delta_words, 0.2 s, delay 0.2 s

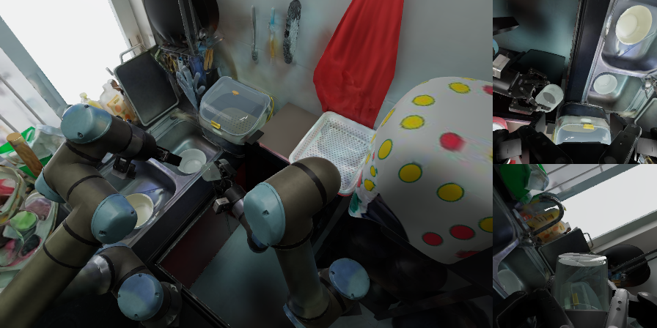R -136 807 537, -57 2 82, 34 -90 26, 66. L -250 632 471, 19 89 41, -90 -1 44, 87. Camera 1229, -2 82 57, 100 3 0

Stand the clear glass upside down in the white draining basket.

R right 33 up 65 near 52 tipnear 28 ccw 1 tipleft 40 close 40 L right 116 up 8 near 15 tipnear 1 cw 20 tipleft 1
